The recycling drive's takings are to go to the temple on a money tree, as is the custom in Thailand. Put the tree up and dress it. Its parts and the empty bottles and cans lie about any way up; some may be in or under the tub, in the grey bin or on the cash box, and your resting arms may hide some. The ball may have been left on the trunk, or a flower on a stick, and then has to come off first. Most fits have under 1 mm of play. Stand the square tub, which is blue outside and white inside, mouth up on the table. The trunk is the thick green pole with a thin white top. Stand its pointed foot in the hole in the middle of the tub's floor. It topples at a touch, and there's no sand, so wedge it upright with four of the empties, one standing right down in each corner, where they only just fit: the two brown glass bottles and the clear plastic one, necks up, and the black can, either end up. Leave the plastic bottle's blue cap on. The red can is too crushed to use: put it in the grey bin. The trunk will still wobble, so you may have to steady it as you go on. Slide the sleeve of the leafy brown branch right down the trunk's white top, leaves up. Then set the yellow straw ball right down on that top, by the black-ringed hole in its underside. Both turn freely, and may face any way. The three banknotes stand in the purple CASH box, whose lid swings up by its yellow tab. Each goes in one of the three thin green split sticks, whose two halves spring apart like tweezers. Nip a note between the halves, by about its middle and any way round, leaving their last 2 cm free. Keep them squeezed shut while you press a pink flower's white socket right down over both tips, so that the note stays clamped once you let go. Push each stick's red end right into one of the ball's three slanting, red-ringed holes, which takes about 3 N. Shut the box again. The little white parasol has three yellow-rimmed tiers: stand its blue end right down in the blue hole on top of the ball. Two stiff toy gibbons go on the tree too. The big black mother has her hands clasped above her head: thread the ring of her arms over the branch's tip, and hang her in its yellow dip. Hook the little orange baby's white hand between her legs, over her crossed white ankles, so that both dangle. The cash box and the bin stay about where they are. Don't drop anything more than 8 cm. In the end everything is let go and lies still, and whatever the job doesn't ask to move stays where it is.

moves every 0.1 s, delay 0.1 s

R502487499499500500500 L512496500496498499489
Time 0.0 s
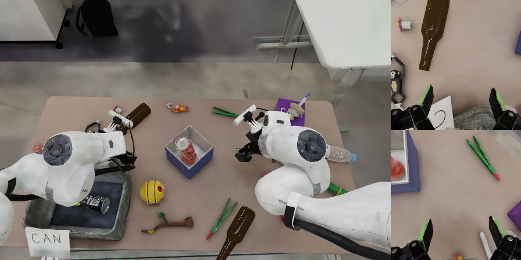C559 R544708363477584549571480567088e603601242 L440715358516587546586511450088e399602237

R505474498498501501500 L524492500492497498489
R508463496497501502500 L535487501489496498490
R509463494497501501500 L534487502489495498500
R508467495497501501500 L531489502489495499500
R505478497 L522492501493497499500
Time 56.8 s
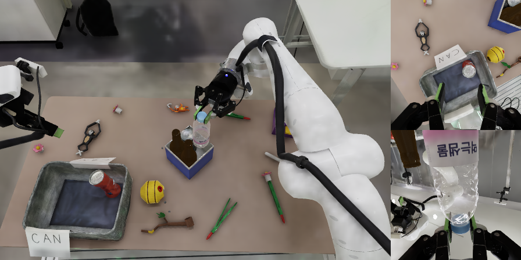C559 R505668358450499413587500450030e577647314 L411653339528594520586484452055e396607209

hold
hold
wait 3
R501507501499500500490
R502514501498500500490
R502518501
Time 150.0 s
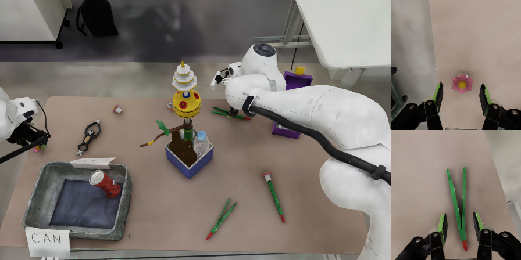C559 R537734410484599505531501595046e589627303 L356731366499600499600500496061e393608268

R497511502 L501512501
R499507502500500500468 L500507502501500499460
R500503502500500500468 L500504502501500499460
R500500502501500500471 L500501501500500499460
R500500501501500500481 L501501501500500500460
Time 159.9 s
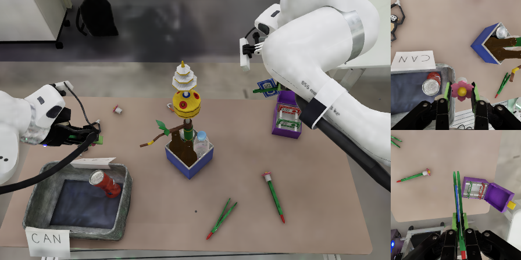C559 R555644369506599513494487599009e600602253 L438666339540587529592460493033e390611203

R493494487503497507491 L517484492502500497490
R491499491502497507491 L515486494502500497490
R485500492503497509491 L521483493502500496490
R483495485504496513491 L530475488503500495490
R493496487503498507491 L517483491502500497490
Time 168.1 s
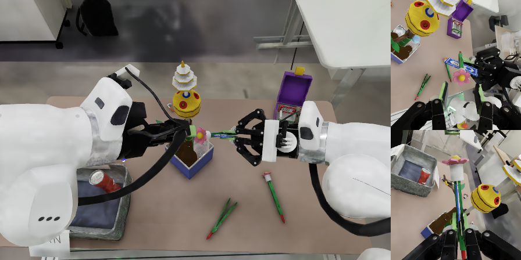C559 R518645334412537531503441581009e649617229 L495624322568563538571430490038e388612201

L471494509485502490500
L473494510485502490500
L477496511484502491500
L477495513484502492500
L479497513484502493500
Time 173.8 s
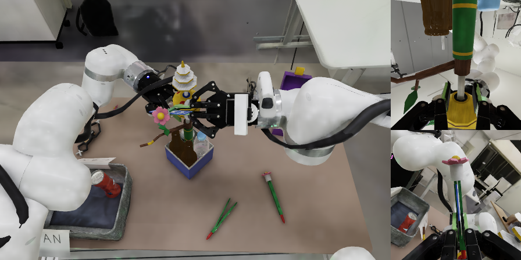C559 R489630340400505501498430571009e650627283 L495667361572499431569499572039e420635301

R500503503 L505501494
R500502502 L505501495
Re502506506 L503501497500500500462
Re502506506 L501501498500500500462
L500501499500500500464
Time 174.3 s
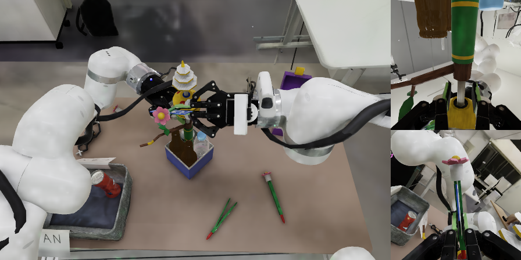C559 R489631341400505502498430571009e650627283 L498667359572499431569499572027e421634300

L499501499500500501473
L500500500500500500483
L500500500500500500488
L500500500500500500488
L500500500500500500488
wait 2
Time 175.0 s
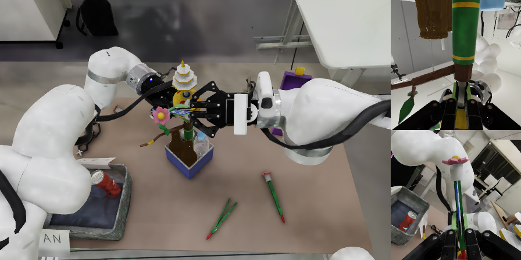C559 R489631341400505502498430571009e650628284 L497667359572499431569499572012e421634300

hold
hold
R501503504
R502506507
R503508508
R502506506
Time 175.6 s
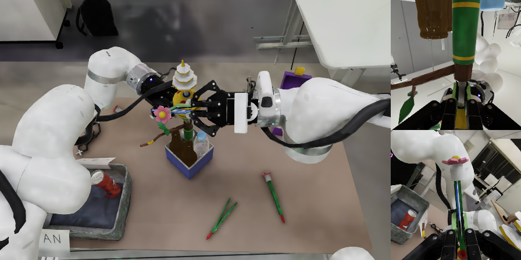C559 R490633343400505501497430571009e650629285 L498667359572499431569499572012e421634300

R501505505
R500506505e502508508
R500505505e502509509
R501507506 L499500499
R502508506 L499500497
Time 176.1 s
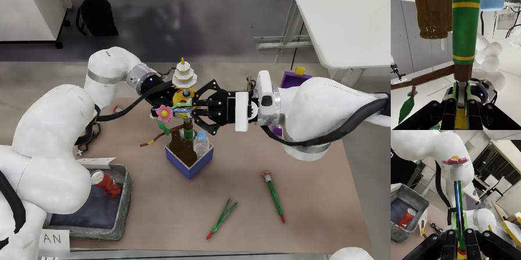C559 R490634345400504501498430571009e651631287 L497667359572499431569499572012e421634300

R502507505 L499500497
R501507505 L499500497
R501507505 L499500497
R501507505 L499500497
R501507505 L499500497
R502507505 L500500497
R502507506 L500500498
R502507506 L500500498
R502507506 L500500498
R502507506 L500500498
R502507506 L500500498
R502507506 L500500498
R502507506 L500500498
R501505504500501499524 L499500498500501500526
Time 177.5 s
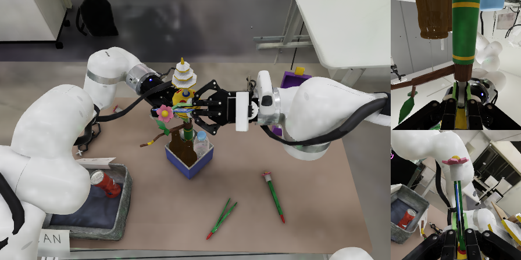C559 R490634345400504500497430571009e651632287 L497667359573499431569499573012e421633299

R500502502500501499524 L499500498500501500526
R500502502500501499523 L499500499500500500526
R499499499500500500514 L501500504500498501518
R500500500500501500506 L500499502500499500509
hold
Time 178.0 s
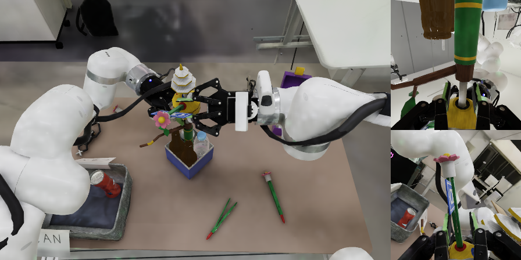C559 R490635345400505501497430571033e651631286 L497667358572500431569499572039e420634300

R508497499 L495501507
R516494499 L489501513
R527490499 L481500519
R531489498 L479499520
R533489497 L478499522
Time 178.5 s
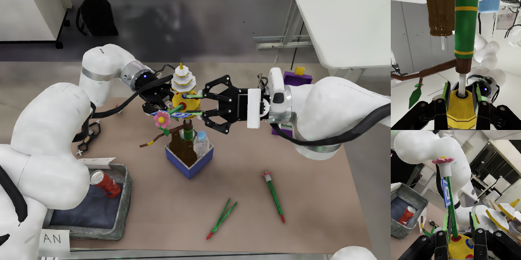C559 R499631346400504502498430571033e656631280 L490667365573500431569499573039e418638303

R533488498 L477500524
R520493498 L485500516
R507496497496500498512 L486507511501500503522
R496499496492501496512 L486513510504499506522
R498495497490502494509 L476519516506497507520
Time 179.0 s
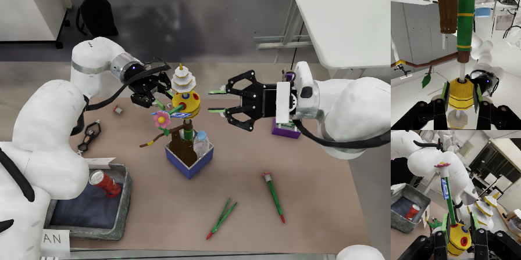C559 R508628344400507502497434575044e659628267 L482670373573504432568500573050e413645309

R502494496490503493500 L471520518506497507511
R504495496490503494500 L474521516505498507500
R501497497493502496500e495492488 L486513510504499505500
R501497498493501496500 L485513511504499505500
R501496497491502496500 L479517514505498506500
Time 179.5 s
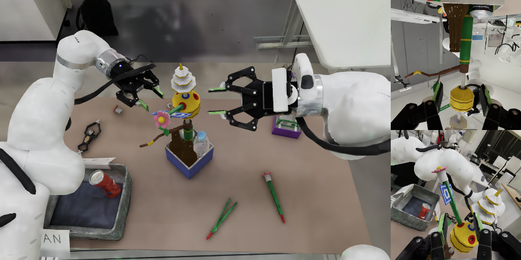C559 R508625343401516503494448585045e654621258 L471678380575517436565501576061e409649312

R502495496490503494500 L471522518506497508500
R501497497494502495500 L481514511504498505500
R501498497494502496500 L485513510504499505500
R501496497491503496500 L483517513505499506500
R502496495490504494500 L472522518506497508500
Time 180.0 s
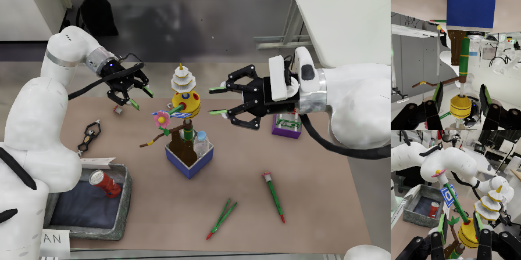C559 R509624341403525504495463593045e650617252 L460687387575531441561502579061e405652314

R501497497494503495500 L479513511504498505500
R501498497494503496500 L484512510504498505500
R501498496491504496500 L483517514505498506500
R502497495490505494500 L472523518506497507500
R501498497494503496500 L480514511503499504500
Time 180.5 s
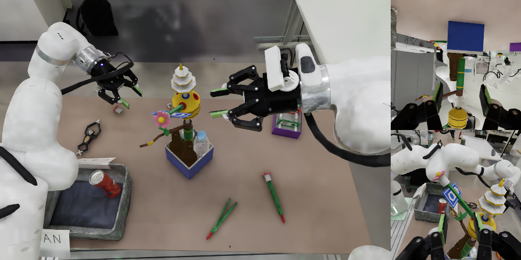C559 R510623339406535506498478598045e646614245 L447696394574543448557501582061e401656315

R501499497495503497500 L483512511504499505500
R502499495492504496500 L482516514505498507500
R502498493491506494500 L472521518506497508500
R501498497494504496500 L480513510504498504500
R501499497494504497500 L483513511504498505500
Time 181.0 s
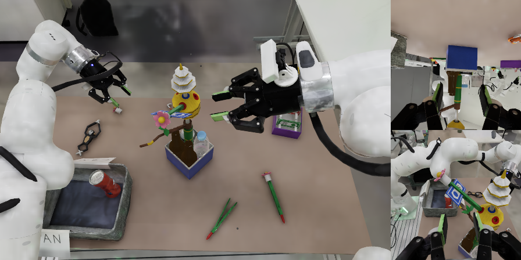C559 R510622336410543508504490599045e642612240 L437704401571553454554500584061e396661317

R502501496491505496500 L481517514505497507500
R502499494491506494500 L473521517506497508500
R501499496495504496500 L481514511503498504500e490513503
R501500497495504497500 L483513511504499504500
R502501495492505496500 L480515515505498506500
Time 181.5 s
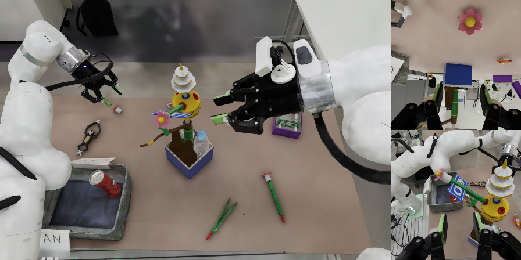C559 R511623334414549509512504599045e639610235 L428712407568563462550499587061e392666318

R502501493491506494500 L472520518506497508500
R501499496495504496500 L481513511503498505500
R501502496494506496500 L484513511504498505500e495506500
R502504493490509495500 L481515515505497506500e496504500
R502503493492507495500 L482513512504497504500
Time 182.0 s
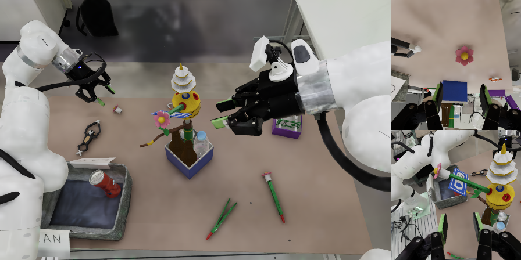C559 R512624331420559510525518595045e636610231 L417720415561573471546497589061e388672319

R502503493492508495500 L486510506502499503500
R503506493489510494500 L491508507502499503500
R503509490488512491500 L494503506502499502500
R503508489488513492500 L496501501
R504511491489513493500
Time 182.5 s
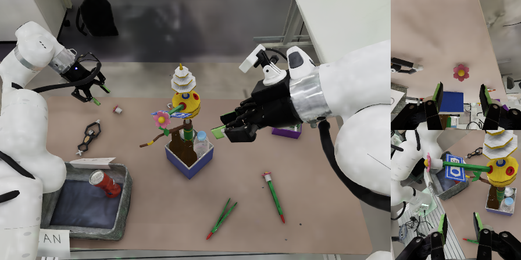C559 R514628326430570512545532583045e631609226 L412723417560576474544496590061e386674319

R503513490490513493500
R503515489490514492500
R504516489491515492500
R504518489491515493500
R504520488491515493500
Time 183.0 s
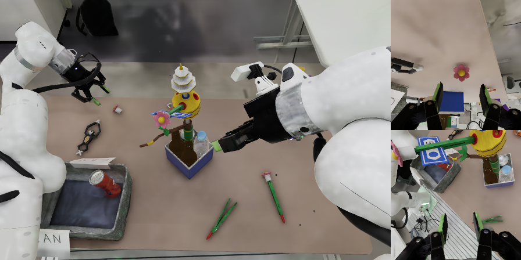C559 R516637321444582514570538561045e626609220 L412723417560576474544496590061e386674319

R503523489492515493500
R503524490493515493500
R503527489493516493500
R504528489493516493500
R503530490495516493500
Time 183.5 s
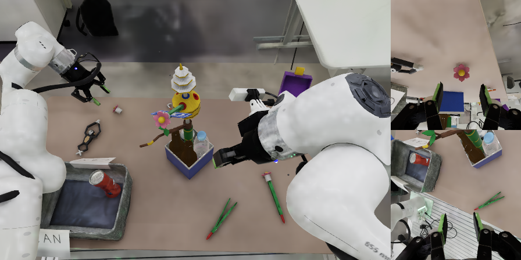C559 R518651315460590515588534532045e621609215 L412723417560576474544496590061e386674319

R503532491495516494500
R503533491496516494500
R502533492496515494500
R501522495498510496500
R500522496499510497500
